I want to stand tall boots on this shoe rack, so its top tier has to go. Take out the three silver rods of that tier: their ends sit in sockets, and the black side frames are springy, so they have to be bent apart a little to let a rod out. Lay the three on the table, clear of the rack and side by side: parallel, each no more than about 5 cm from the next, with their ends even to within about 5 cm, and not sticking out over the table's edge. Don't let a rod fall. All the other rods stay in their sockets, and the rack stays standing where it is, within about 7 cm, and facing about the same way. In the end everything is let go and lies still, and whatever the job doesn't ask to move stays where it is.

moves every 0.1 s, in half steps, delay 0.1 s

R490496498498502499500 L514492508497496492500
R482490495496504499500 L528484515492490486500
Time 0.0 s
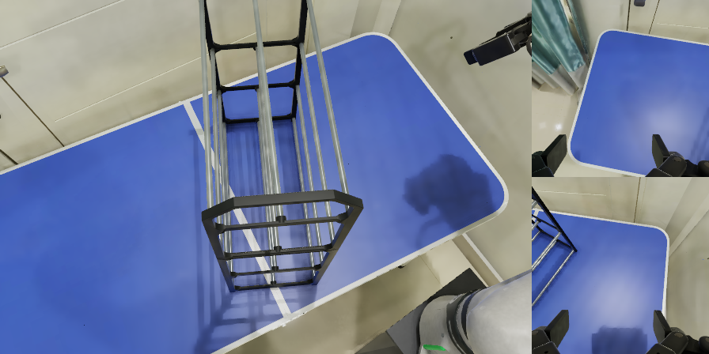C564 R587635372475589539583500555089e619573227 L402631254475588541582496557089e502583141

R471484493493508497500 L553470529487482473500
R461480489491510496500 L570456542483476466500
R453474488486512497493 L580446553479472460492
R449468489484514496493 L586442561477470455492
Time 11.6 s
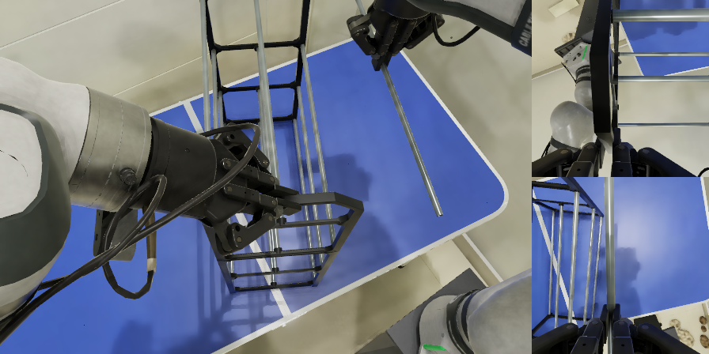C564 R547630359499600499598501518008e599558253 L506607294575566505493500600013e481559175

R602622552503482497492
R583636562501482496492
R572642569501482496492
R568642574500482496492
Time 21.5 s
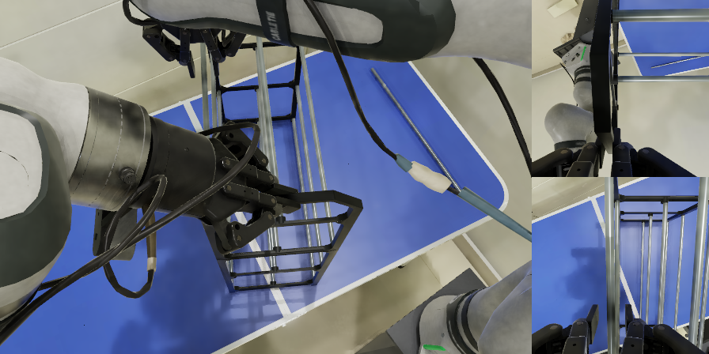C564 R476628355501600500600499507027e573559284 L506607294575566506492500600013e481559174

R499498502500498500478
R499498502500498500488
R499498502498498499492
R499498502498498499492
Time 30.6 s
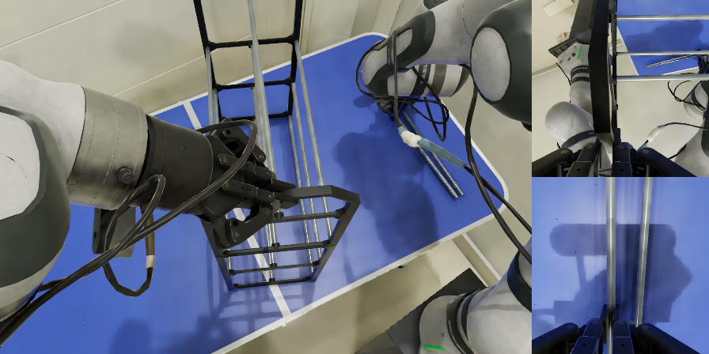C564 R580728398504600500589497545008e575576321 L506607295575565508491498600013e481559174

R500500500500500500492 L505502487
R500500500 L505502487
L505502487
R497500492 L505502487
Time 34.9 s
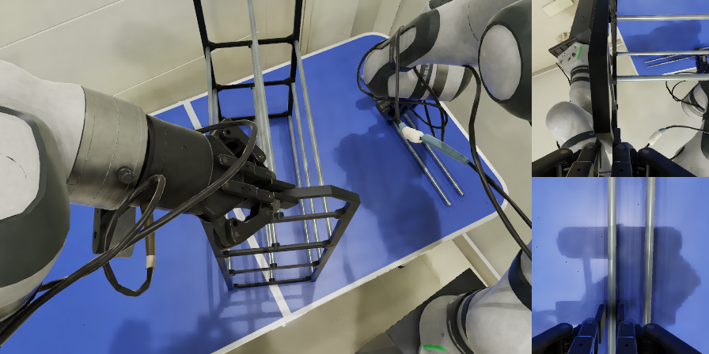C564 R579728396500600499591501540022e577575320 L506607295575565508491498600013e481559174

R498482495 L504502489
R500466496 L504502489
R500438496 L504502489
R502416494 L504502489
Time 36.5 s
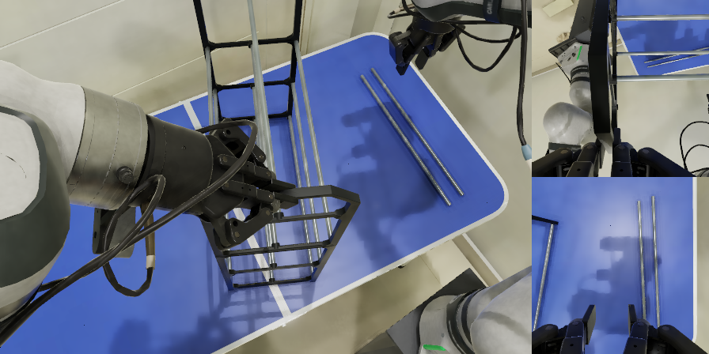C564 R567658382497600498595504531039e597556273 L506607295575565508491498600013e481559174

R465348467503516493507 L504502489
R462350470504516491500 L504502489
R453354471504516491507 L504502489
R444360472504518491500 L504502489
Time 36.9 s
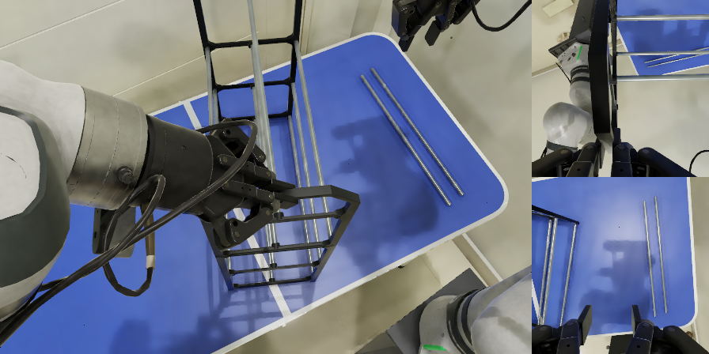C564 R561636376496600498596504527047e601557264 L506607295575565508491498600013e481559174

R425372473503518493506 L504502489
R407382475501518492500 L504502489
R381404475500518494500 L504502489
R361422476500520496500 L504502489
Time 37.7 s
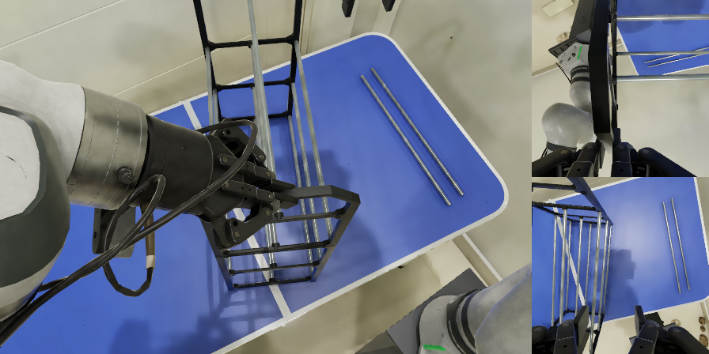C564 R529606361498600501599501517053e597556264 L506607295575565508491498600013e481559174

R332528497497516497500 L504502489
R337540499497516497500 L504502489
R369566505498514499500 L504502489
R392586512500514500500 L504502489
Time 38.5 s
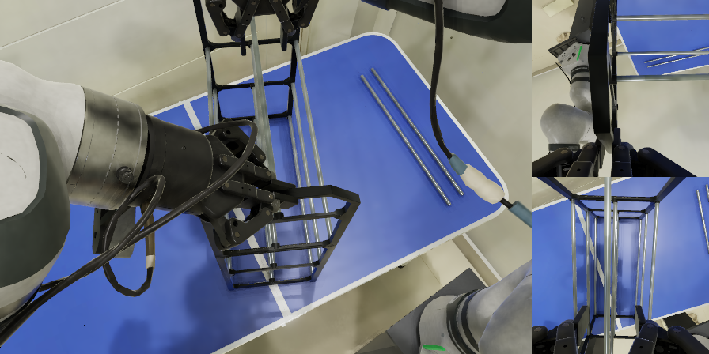C564 R498621357501600498599499511053e584556275 L506607295575565508491498600013e481559174

R481552510503508503500 L504502489
R481534510503508503500 L504502489
R481524510503508503500 L504502489
R482518508503508503500 L504502489
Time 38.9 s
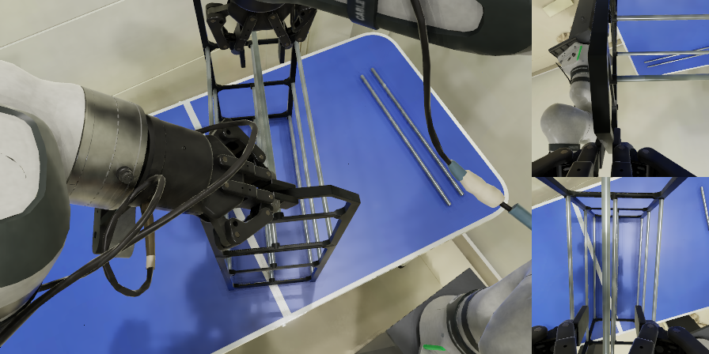C564 R498625357501600498599499511053e584556276 L506607295575565508491498600013e481559174

R482518508503508503500 L504502489
R484518509503508503500 L504502489
R486516508502506501500 L504502489
R492512505 L504502489
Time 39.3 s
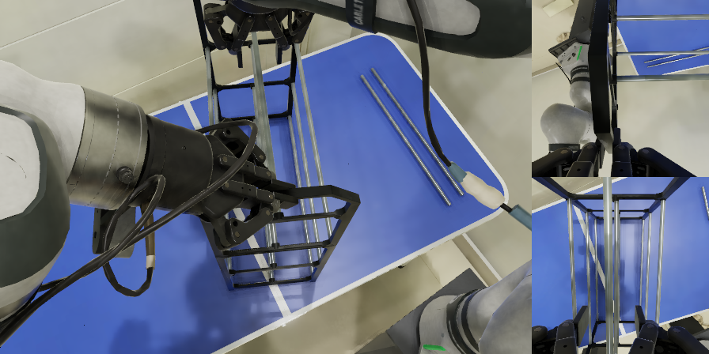C564 R496626357500600499600500508053e584556276 L506607295575565508491498600013e481559174

R493508506 L504502489
R498504506 L504502489
R500502506 L504502489
R500498504 L504502489
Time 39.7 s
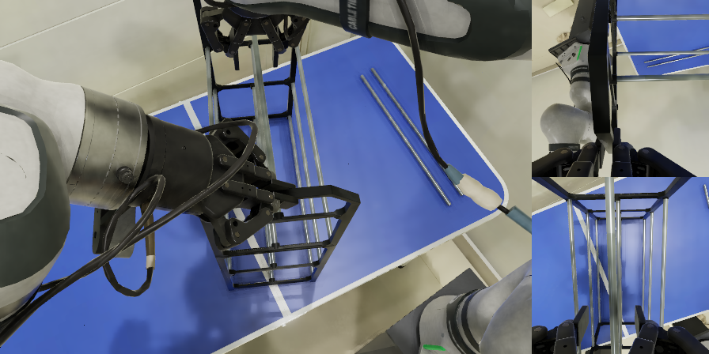C564 R495628358500600499600500507053e583557276 L506607295575565508491498600013e481559174

R501498503 L504502489
R499496502 L504502489
R499496502 L504502489
R501496503 L504502489
R501496503 L504502489
R501498503 L504502489
L504502489
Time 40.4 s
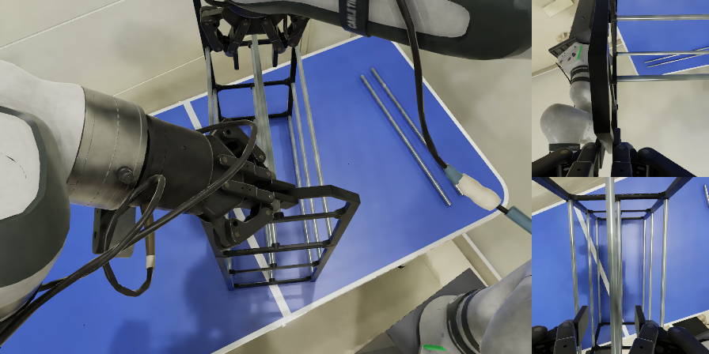C564 R495628358500600499600500507053e583557277 L506607295575565508491498600013e481559174

L504502489
L504502489
L504502489
L504502489
L504502489
L504502489
L504502489
R503498499500498500477 L504502489
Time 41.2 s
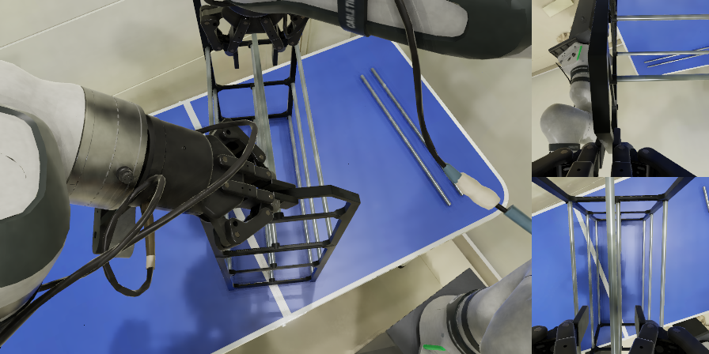C564 R495628358500600500600500507053e583557277 L506607295575565508491498600013e481559174

R505498498500498500477 L504502489
R505500498500498500460 L504502489
R505500498500498500460 L504502489
R505500498500498500470 L504502489
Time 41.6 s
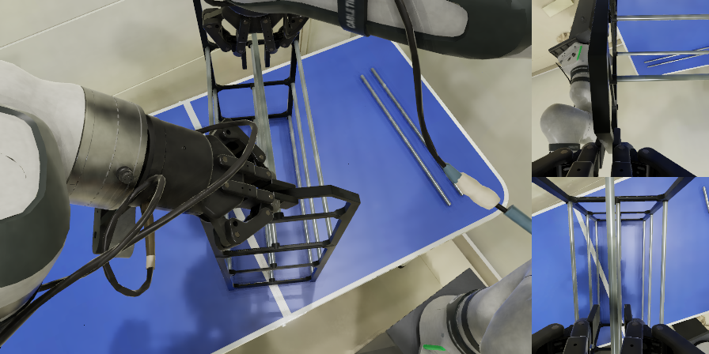C564 R495628359500600500600500507020e583557277 L506607295575565508491498600013e481559174

R505500498500498500480 L504502489
R503498497499498502489 L504502489
R503498497499498502492 L504502489
R503498497499498502492 L504502489
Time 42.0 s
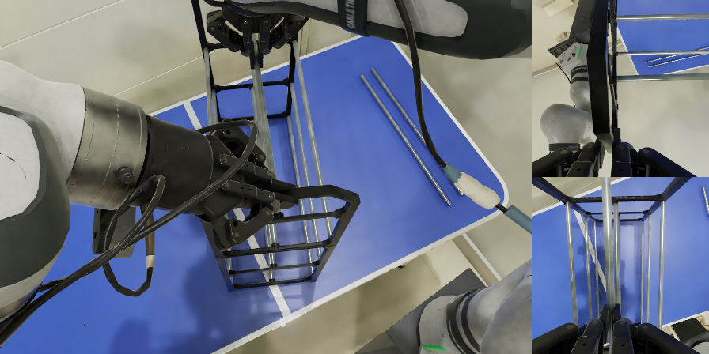C564 R495628359501600500600499507008e583557277 L506607295575565508491498600013e481559174

R503498497499500502492 L504502489
L504502489
L504502489
L504502489
L504502489
R501500503 L504502489
R500500511 L504502489
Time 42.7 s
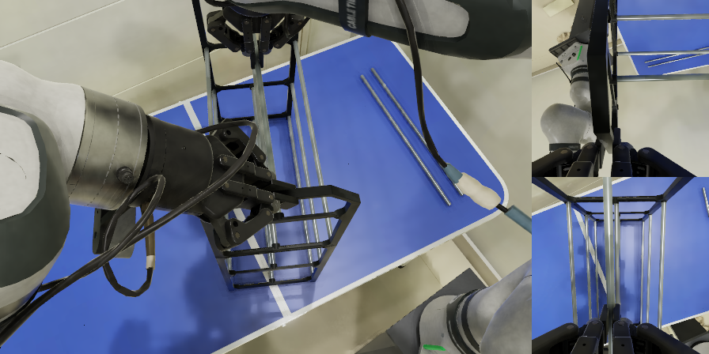C564 R496628358500600500600500508008e583557277 L506607295575565507492498600013e481559174

R498502516 L504502489
R498504521 L504502491
R496504526 L504502491
R496504533 L504502491
R494504538 L504502491
R492506544 L504502491
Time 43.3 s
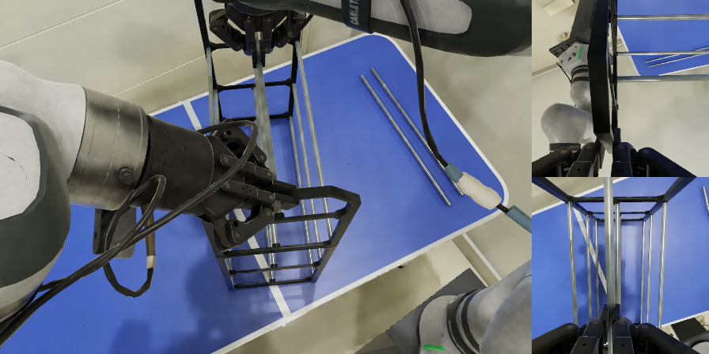C564 R496628359500600499600500508008e583557277 L506607295575565507492499600013e481559174

R490506541 L504502491
R489506539 L504502491
R490506537 L504502491
R489506534 L504502491
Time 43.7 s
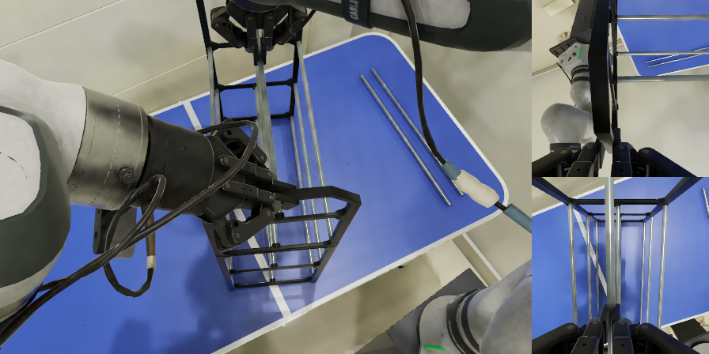C564 R497628360500600499600500508008e583557277 L506607295575565507492499600013e481559174

R490504532 L504502491
R488504530 L504502491
R490504526 L502502490
R493502523 L502502490
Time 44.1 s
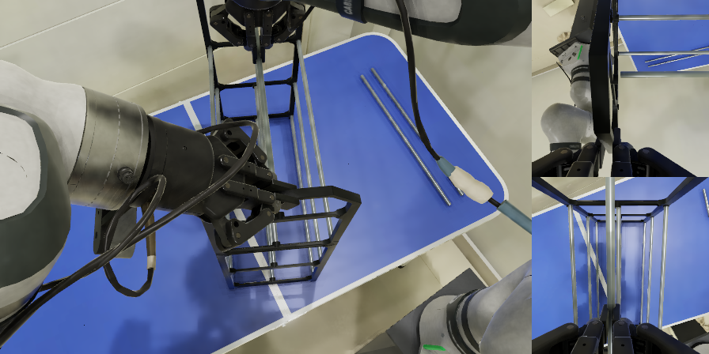C564 R496628361500600498600500508008e582557278 L506607295576565507492499600013e481559175

R494500521 L502502490
R494500521 L502502490
R494498521 L502502490
R494494521500500500492 L502502490
R493490523496500500492 L502502490
R495486519494500500492 L502502490
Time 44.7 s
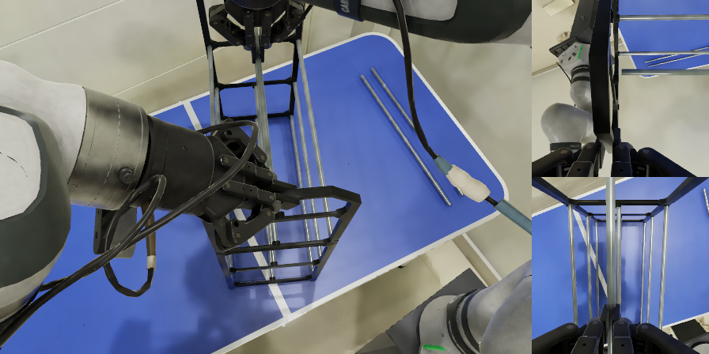C564 R496628362500600498600500508008e581557279 L506607295576565507492499600013e481559175

R493484517491500501492 L502502490
R494484510491500501492 L502502490
R494486504494500500492 L502502490
R494488493 L502502490
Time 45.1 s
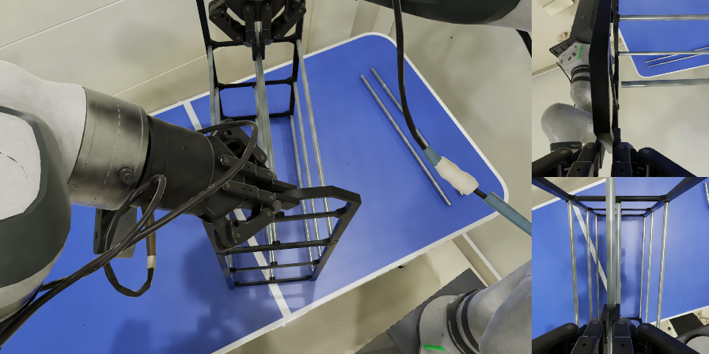C564 R496627361501600493600500508008e580557281 L506607295576565507492499600013e481559175

R495490481 L502502490
R495490468 L502502490
R498488454 L502502490
R498488445 L502502490
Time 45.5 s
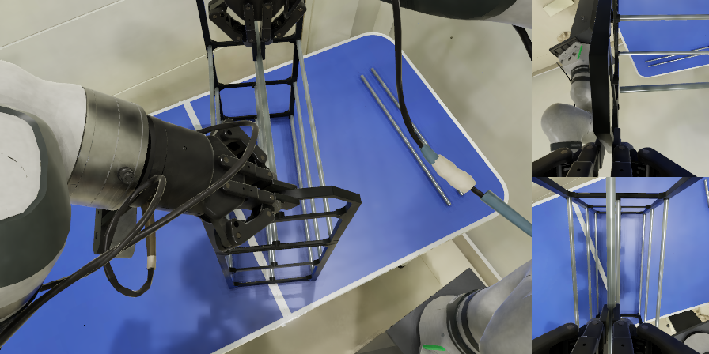C564 R496626360501600492600499509008e580557281 L506607295576565507492499600013e481559175

R499490442 L502502490
R502492445 L501502492
R504496446 L500502494
R517496451500512500492 L500502496
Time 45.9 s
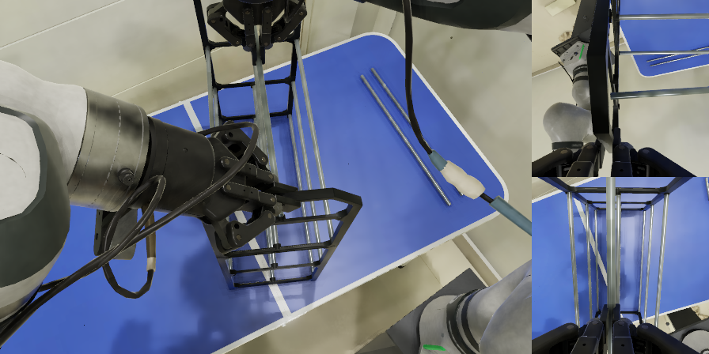C564 R496624357501600492600499510008e582557279 L506606294576565506492499600013e481559174

R529496453502518501492 L500502496
R553494456504530501492 L500502496
R576492459506538500492 L500502496
R593492465508544501492 L500502496
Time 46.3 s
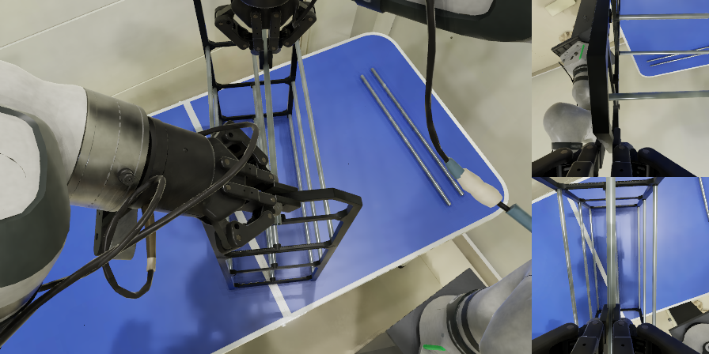C564 R500623354501600493600499502008e585556275 L506606294576565506492499600013e481559174

R601492471511546500492 L500502496
R603496501513542501492 L500502496
R600500530513538499492 L500502496
R587506564510528497492 L500502496
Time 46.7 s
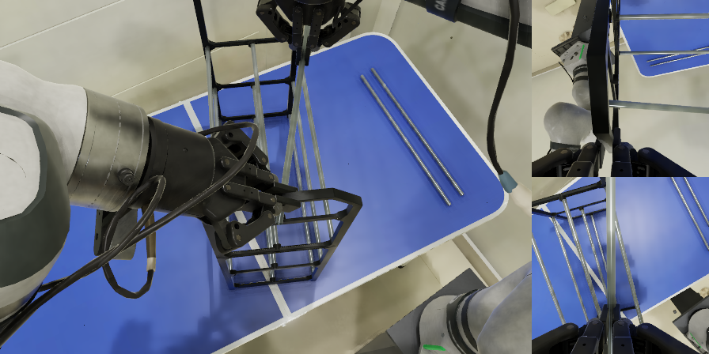C564 R514620354500600496598500482008e592556268 L506606294576565506492499600013e481559174

R574512586507518498492 L500502496
R579518591505502498492 L500502496
R592520589503488497492 L500502496
R613524578503472497492 L500502496
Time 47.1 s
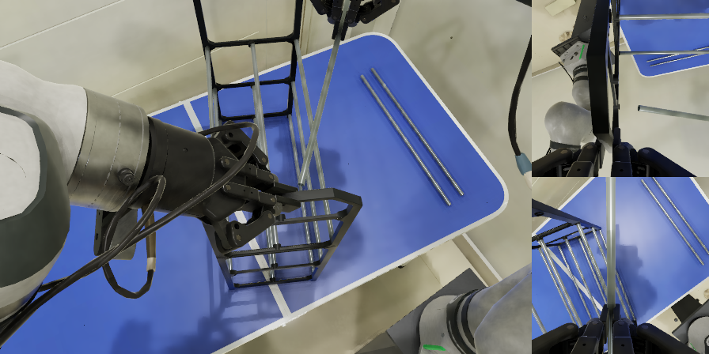C564 R530621369499600498597501474008e594556267 L506606294576565506492499600013e481559174

R630528570503460497492 L500502496
R629556561503454497492 L500502496
R622586551503452497492 L500502496
R594624539501454496492 L500502496
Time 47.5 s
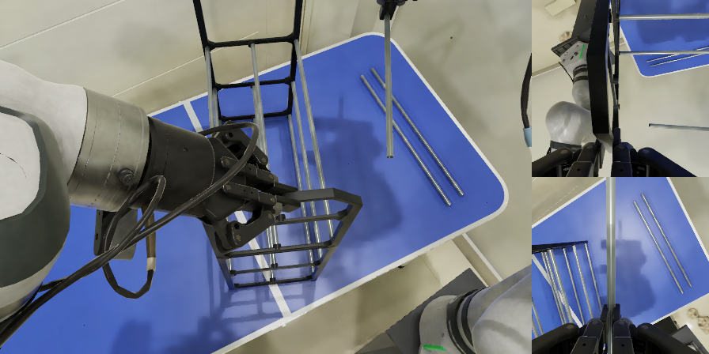C564 R548625379499600499600501491008e595556270 L506606294576565506492499600013e481559174

R573652528501456496492 L500502496
R550668521501460496492 L500502496
R540674518501462496492 L500502496
R537676516503466497492 L500502496497500501533
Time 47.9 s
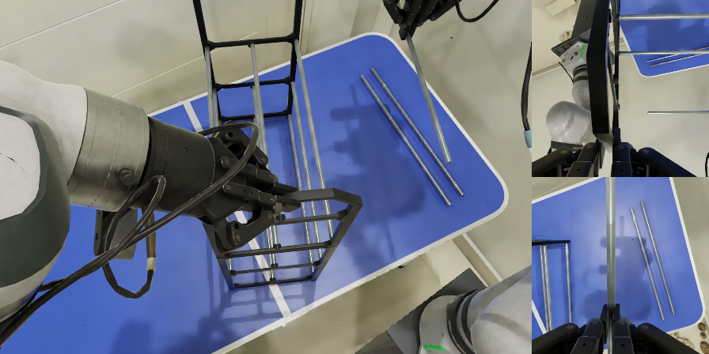C564 R561646386499600499599502512008e595556274 L506606294576565506492499600013e481559174

R535674516503466497492 L500502496497500501533
R532674512503470499492 L498500495497500501540
R528674511501472498492 L496492499499500502534
R519668507500476500492 L486476503501500503525
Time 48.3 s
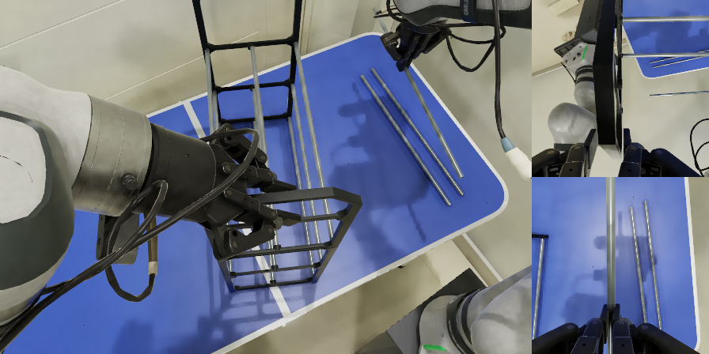C564 R568672390500600500596500528008e591557283 L506608293576565505493501600036e481559174

R510662506499480502492 L480466503501500503516
R503646503499486502492 L458448503502498501507
R499634502501488503492 L437432501
R496618500501492503492 L406422500
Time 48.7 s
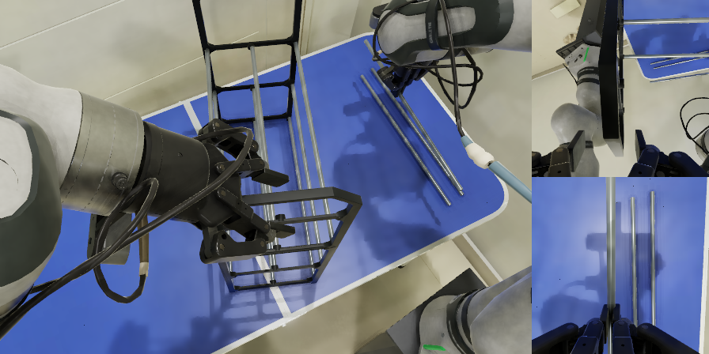C564 R571695391501600499593500537008e585560296 L504606293575566505493501600057e481559175

R494606498501494503492 L384418500
R491592496 L364432501
R487584495 L355446504
R485572494 L365462506
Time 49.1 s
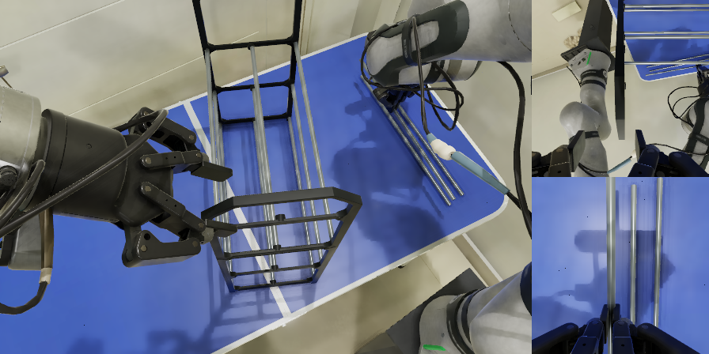C564 R573711392501600499592500539008e579565306 L488597290575566506491501600057e478558176

R483564493 L377470506
R482556495 L403476507
R482548497 L422476508
R482540497 L449478510
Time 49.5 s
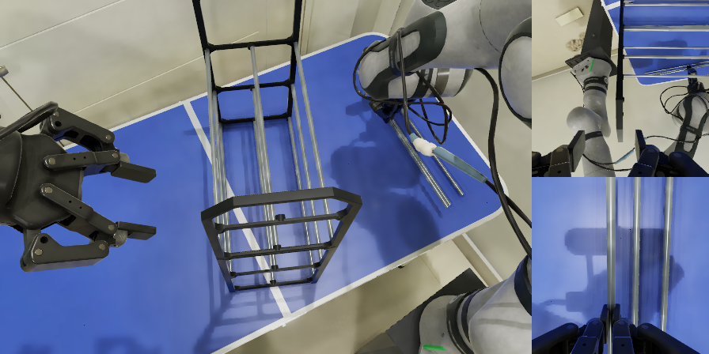C564 R573721391501600499592499540008e576569312 L471595289575565506490501600057e473557181

R483536500 L470480510
R484530498 L484482509
R484526498 L486484508
R482520497 L489484506
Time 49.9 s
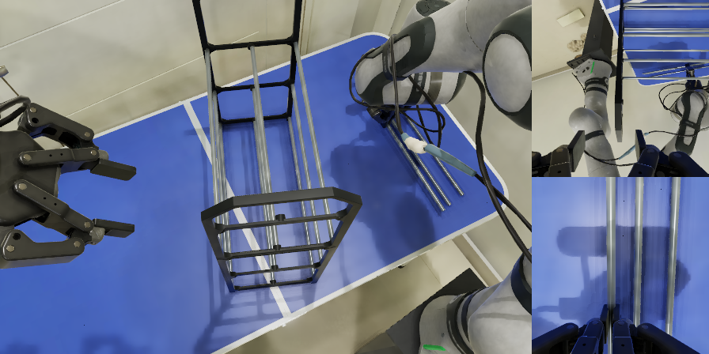C564 R573726392501600499592499540008e575572316 L467595290576565506491502600057e471556183

R482516497 L489484506
R482510497 L489486506
R482506497 L490492505
R482502495 L492496503
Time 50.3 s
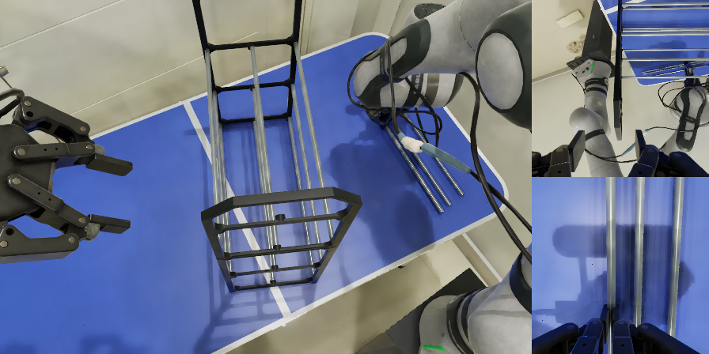C564 R573728392501600499592499540008e574573317 L466593290575566506492500600057e470556184

R482500495
R485500494
R491500495
R496500494
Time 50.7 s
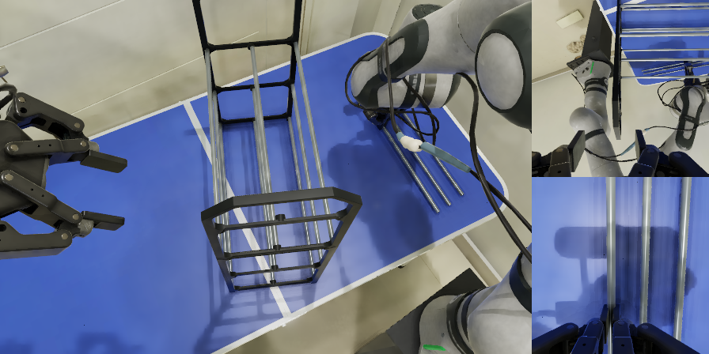C564 R571728392500600499592500540008e574574318 L465593291575565506492501600057e469556185

R500500494
R502500494
R502500494
R501498496
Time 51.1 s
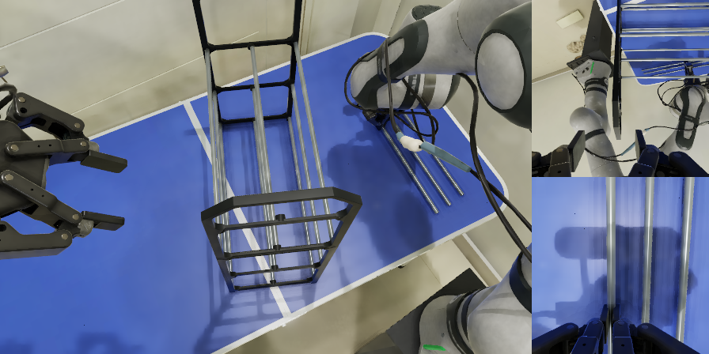C564 R571728392500600499592501540008e574574318 L465593291575565506492501600057e469556185

hold
hold
R498496499
R498496499
R498496499
R498496499
R498496499
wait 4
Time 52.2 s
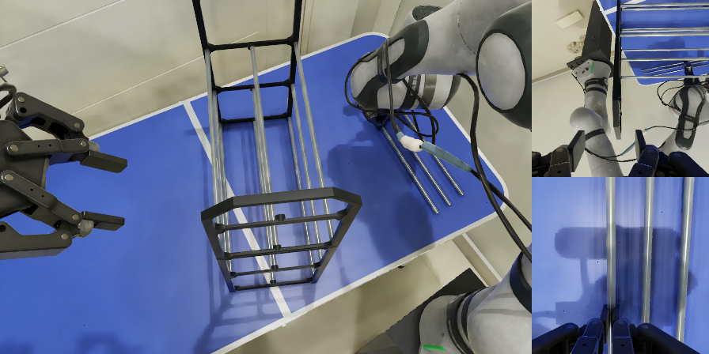C564 R571728391500600500592500540008e575573317 L466592291575566506492500600057e469556185

hold
hold
R500500496500498500514
R498500495500498500514
R498498495500498500514
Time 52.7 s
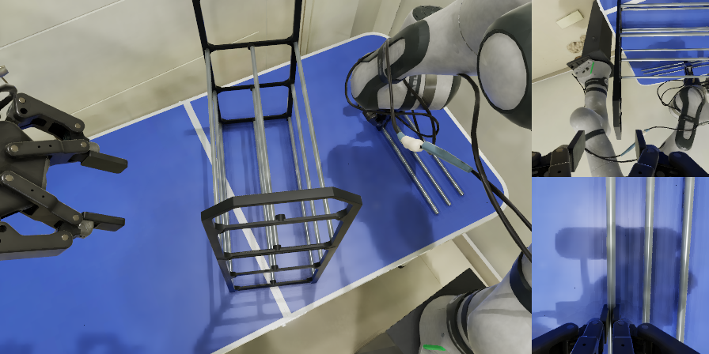C564 R571728391500600500592501540012e575573317 L466593290575565506492500600057e469556185

R499498497500500500505
R500482500
R500468500
R502442501
